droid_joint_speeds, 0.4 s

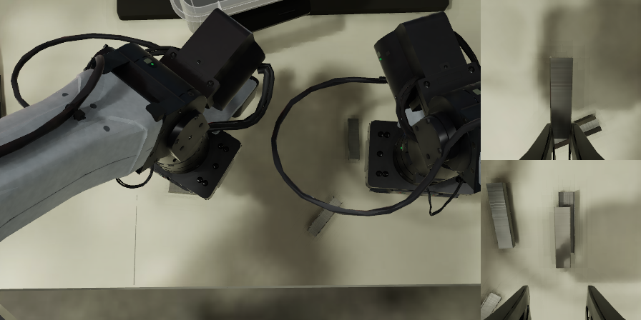R joints 20 75 40 -48 4 24, 211 -167 50, 15 -2 -99, -7 -100 1, 39. L joints -39 89 50 -43 -2 -8, 221 60 43, 13 -7 -99, -51 -86 -1, 13. Camera 10 17 713, 30 -1 -95, 1 -100 2

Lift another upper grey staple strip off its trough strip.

[0.00, 0.02, -0.01, 0.01, 0.00, 0.00, 0.60, -0.07, 0.20, 0.08, 0.02, -0.09, -0.75, 0.93]
